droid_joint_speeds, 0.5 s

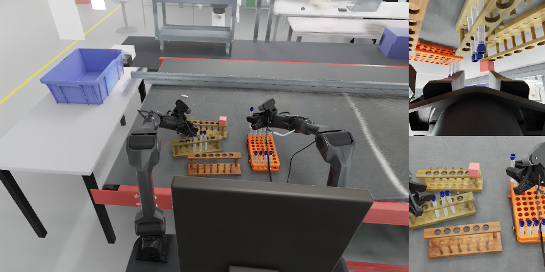R joints 8 104 -73 -82 -34 66, 493 -105 197, 67 67 -32, -71 71 -1, 11. L joints 3 104 -77 -63 51 94, 453 163 173, 48 -67 -56, 83 56 3, 36. Camera -548 135 927, 78 -2 -63, -2 -100 0

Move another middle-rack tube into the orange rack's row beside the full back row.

[-0.20, 0.19, 0.03, 0.16, -0.17, -0.30, 1.00, 0.10, 0.10, 0.12, -0.12, -0.04, 0.27, 0.56]
